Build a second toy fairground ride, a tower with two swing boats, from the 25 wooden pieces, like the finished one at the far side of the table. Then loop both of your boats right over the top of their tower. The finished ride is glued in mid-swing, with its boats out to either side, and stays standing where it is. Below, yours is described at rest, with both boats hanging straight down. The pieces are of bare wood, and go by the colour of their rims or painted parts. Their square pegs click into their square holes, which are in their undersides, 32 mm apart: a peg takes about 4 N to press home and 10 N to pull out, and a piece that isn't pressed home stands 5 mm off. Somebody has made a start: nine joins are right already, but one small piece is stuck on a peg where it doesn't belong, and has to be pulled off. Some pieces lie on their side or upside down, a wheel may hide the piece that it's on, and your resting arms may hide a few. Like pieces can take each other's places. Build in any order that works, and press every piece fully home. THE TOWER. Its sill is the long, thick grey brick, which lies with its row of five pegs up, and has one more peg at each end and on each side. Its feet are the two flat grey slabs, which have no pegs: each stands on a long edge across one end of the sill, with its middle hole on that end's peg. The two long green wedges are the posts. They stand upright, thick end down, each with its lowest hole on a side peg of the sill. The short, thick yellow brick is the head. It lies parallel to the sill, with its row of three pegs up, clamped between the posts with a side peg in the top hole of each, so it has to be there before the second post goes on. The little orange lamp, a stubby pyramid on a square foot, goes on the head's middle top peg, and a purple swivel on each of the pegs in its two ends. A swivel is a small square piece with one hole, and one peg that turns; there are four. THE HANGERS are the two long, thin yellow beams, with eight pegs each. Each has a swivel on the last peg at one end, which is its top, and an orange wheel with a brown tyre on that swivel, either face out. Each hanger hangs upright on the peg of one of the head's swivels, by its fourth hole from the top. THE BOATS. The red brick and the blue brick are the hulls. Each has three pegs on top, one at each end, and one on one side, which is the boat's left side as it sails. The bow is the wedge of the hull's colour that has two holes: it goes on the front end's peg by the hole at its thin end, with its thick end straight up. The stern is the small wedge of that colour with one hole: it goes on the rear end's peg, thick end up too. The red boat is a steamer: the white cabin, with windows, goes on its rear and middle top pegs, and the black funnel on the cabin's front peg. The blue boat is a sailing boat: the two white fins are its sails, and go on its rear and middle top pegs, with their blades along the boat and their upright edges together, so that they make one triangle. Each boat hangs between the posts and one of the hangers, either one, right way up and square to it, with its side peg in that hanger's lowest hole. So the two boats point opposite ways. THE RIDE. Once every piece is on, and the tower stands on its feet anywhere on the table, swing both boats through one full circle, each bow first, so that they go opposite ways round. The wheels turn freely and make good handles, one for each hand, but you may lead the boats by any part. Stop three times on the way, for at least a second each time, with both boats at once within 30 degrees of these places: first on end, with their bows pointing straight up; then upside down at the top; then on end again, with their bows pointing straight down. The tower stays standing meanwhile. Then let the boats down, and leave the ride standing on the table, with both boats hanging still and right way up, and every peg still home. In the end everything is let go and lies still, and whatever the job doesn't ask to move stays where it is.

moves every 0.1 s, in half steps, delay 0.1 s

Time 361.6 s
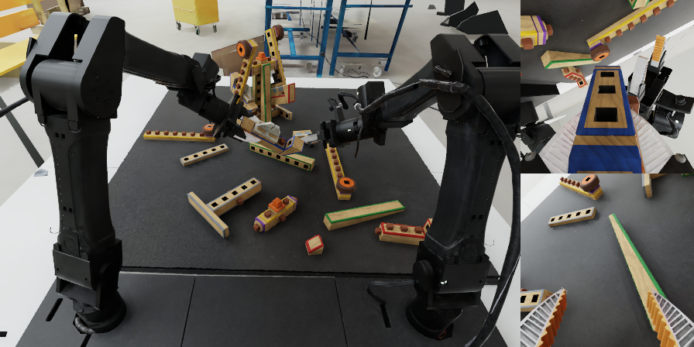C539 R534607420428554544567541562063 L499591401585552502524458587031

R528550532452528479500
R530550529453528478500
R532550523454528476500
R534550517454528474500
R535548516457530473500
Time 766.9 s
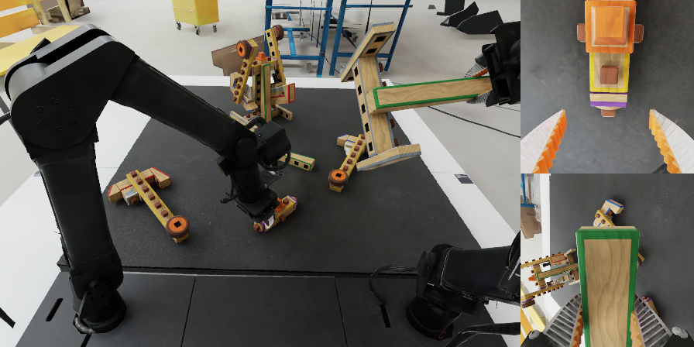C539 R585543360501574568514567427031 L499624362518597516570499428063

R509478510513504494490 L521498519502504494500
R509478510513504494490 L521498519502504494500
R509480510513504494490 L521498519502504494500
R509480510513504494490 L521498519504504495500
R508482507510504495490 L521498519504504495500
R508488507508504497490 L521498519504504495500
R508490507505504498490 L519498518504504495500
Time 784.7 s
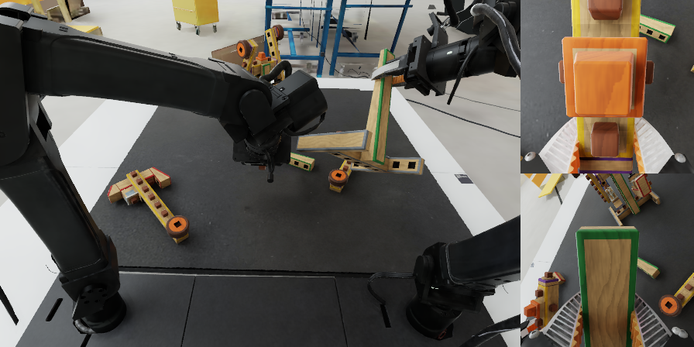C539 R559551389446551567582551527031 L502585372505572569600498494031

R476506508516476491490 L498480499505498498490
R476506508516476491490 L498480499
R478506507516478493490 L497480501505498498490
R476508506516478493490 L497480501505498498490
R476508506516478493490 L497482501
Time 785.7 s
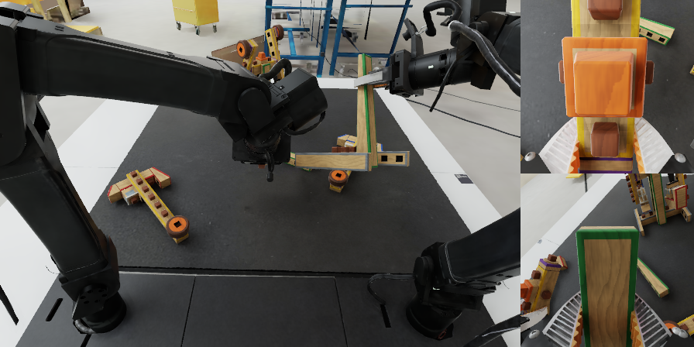C539 R551554391434544560575537555031 L501584372505571570600498495031

R476508501517478494490 L499490502
R474508501517478494490 L499490502
R476508501517478494490 L500492500
R476506501519478495490 L500492500
R477508500519478495490 L500492500
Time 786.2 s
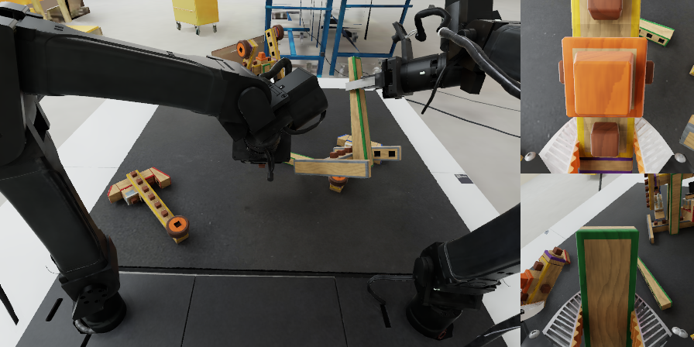C539 R547555391428541556568529567031 L501584372505571570600498495031

R475508499519478496490 L500492500
R475508499519478496490 L499492502
R475508499519478496490 L499492502
R475506497521478495490 L499496502
R475506497521478495490 L498498499
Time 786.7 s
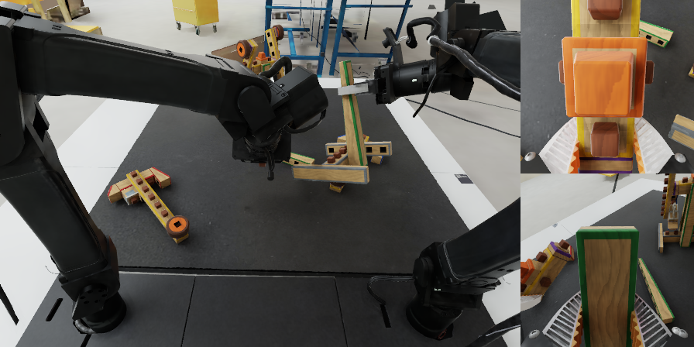C539 R543557391423537551560520577031 L501583372505571571600498495031

R474506496521478495490
R474508496520478497490
R474510494520476497490
R474510494522476498490
R474510494525476497490
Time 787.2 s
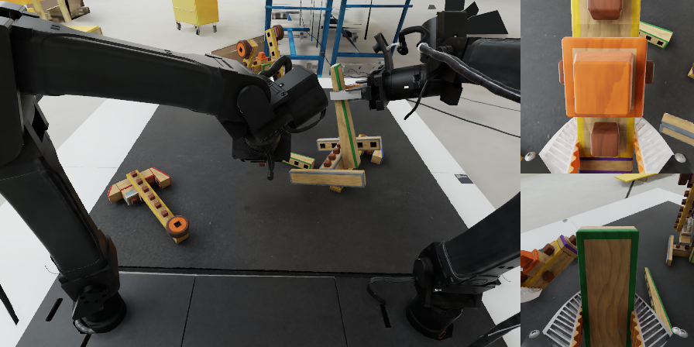C539 R539559391417534545551510586031 L501583372505570571600497495031

R473510492527476497490
R471508491527476497490
R471508491529474498490
R469510490530472499490
R468512490532472500490
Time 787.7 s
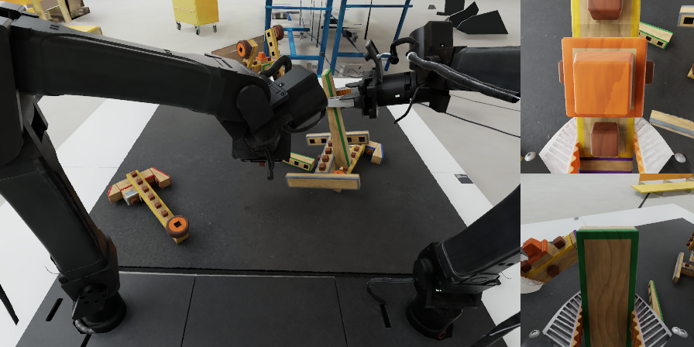C539 R534561389412529538539497592031 L501583372505570571600497495031

R465514486536470501490
R463514484540468502490
R462514481544466502490
R463514479545466505490
R463516479547466505490
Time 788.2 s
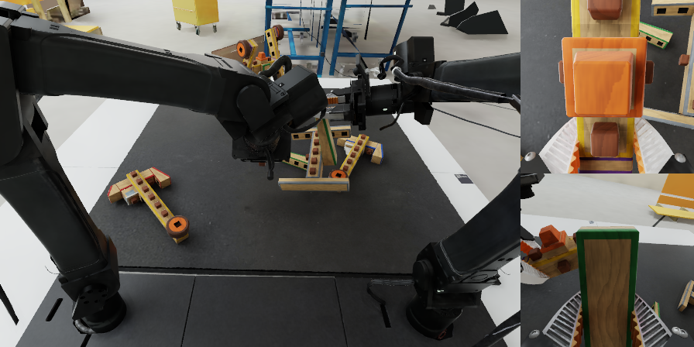C539 R528566387406523527522479595031 L501583372505570571600497495031

R464520477547468507490
R464522476546470509490
R468536477542476514490
R470546482536482518490
R479532492527488515490
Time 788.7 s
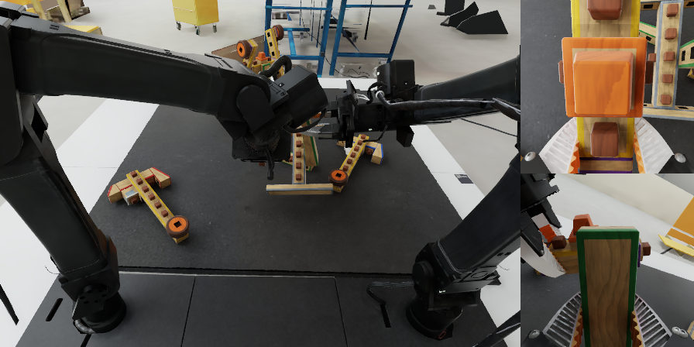C539 R522574382402514515508460591031 L501583372505570571600497495031

R484520507521490517490
R487508517521490517490
R491512513516492515490
R484512509510492512490
R479500505509494510490
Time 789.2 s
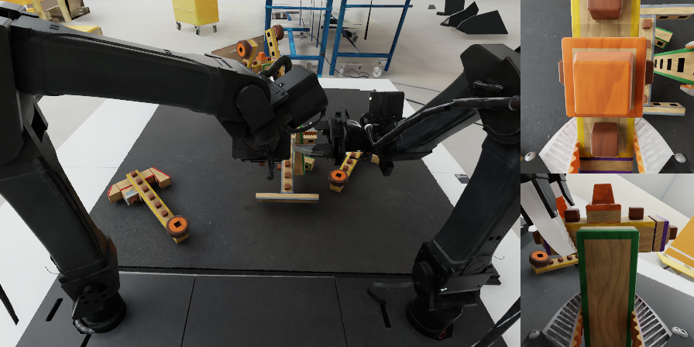C539 R520583382401505510507455589031 L501583372505570571600497495031

R476498506510496508490
R479498505507498505490
R483502506505500504490
R484506509
R484510509503502503490
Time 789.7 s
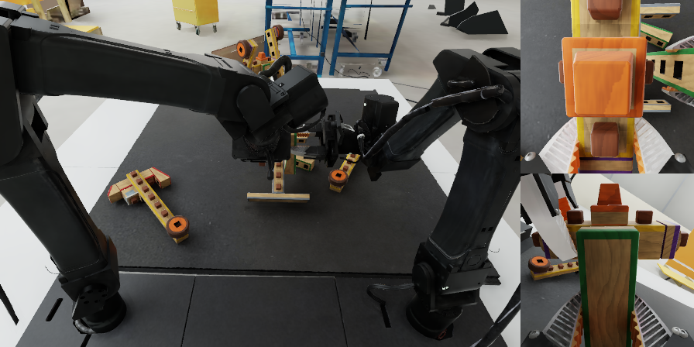C539 R516584382400500505505453588031 L501583372505570571600497495031

R484510509
R489504511
R494500510502506501490
R498500512502508501490
R498502512500508500490
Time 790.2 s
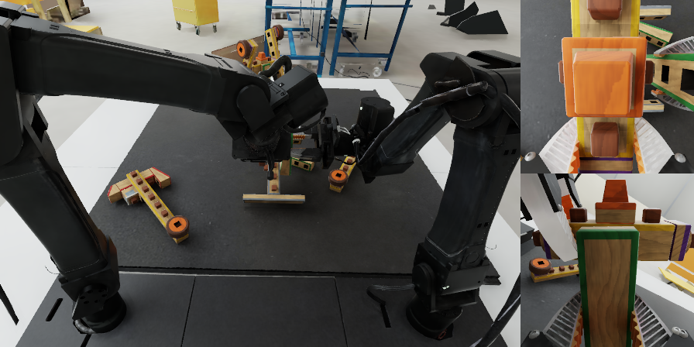C539 R514585382400498503503452588031 L501583372505570571600497495031

R498504512500508500490
R498506512498508499490
R498508512498508499490
R498508512498508499490
R498508512498508499490
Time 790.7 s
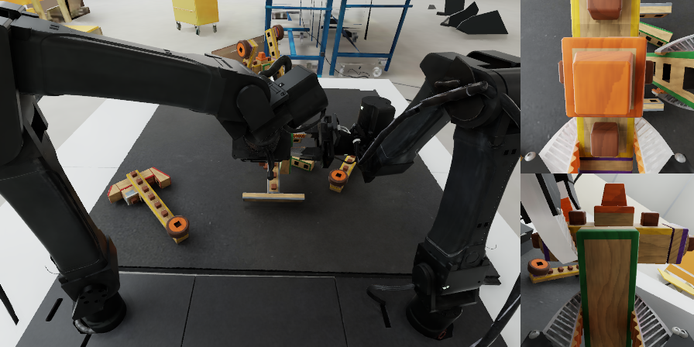C539 R514584382400498503504451587031 L501583372505570571600497495031

R498508512498508499490
R498508512498508499490
R498508512498508499490
R498508512498508499490
R498508512498508499490
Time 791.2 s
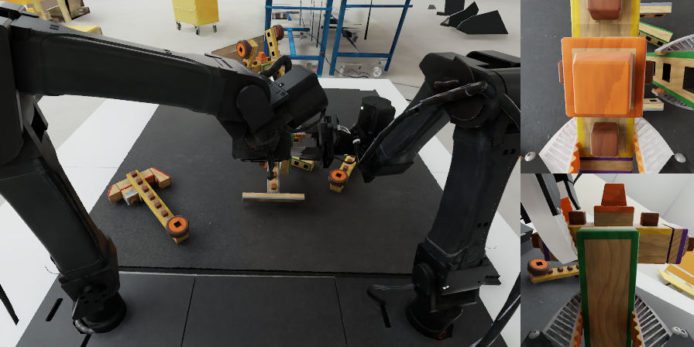C539 R514584382400498503504451587031 L501583372505570571600497495031

R498508512496508499490
R498508512496508499490
R498508512496508499490
R498508512496508499490
R498508512496508499490
R498508512496508499490
R498508512496508499490
R498508510496506499490
R498506510498506499490
R499506508
R500504506
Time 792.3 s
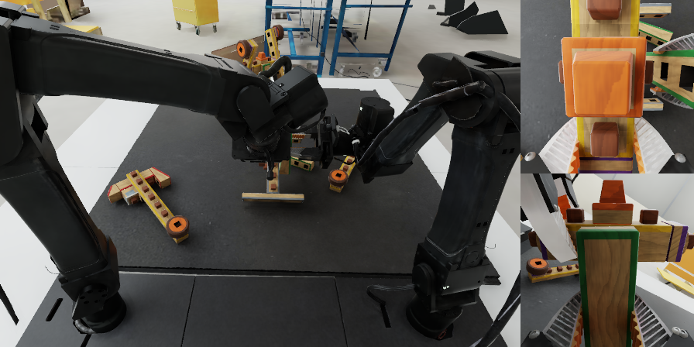C539 R514585382400498504504452587031 L501583372505570571600497495031

R500502506
R500500504
R500500504
R494500504
R489500506
R484500507498504499490
R484500509
R483496511
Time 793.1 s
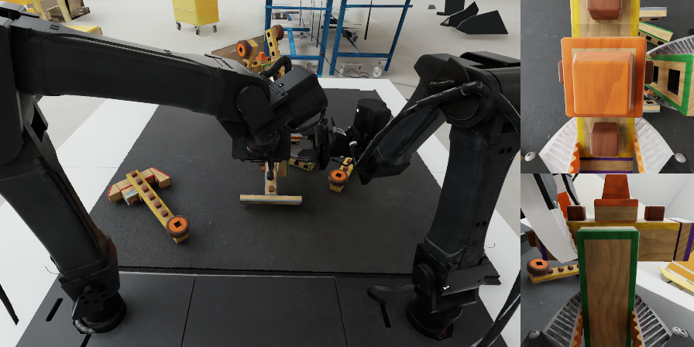C539 R512585382400499504504453588031 L501583372505570571600497495031

R484496513
R489496513
R494496515
R498494516
R499492515
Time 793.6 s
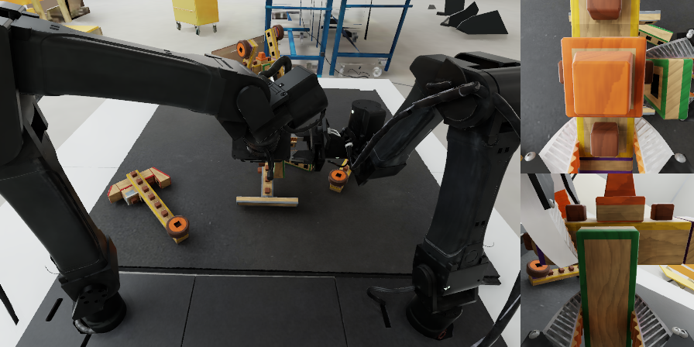C539 R510586382400499504504454589031 L501583372505570571600497495031

R499490515
R499490515
R499490513
R499490513
R499490513
R499490513
R499490513
R499490513
R498490510
R499492508
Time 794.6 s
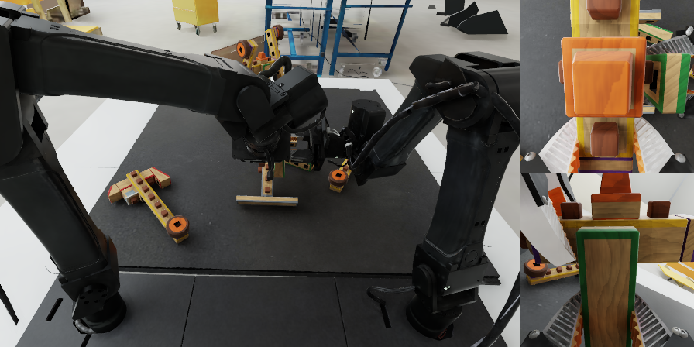C539 R510586382400499505505454589031 L501583372505570571600497495031

R500494506
R500494504
R500494504
R500494504
R500494504
R500494504
R500496504
R500496504
hold
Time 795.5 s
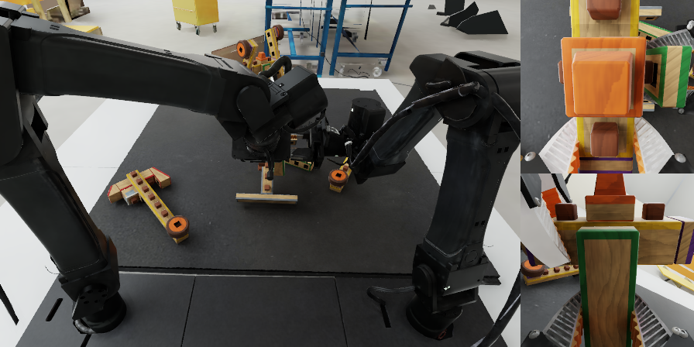C539 R509585383400499506506453588031 L501583372505570571600497495031

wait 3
R498500499 L504500500499502497490
R494500498499500497490 L507500498
R490502498 L511500498
R489500496 L514500497498504495490
R490496494 L513500499498504495490
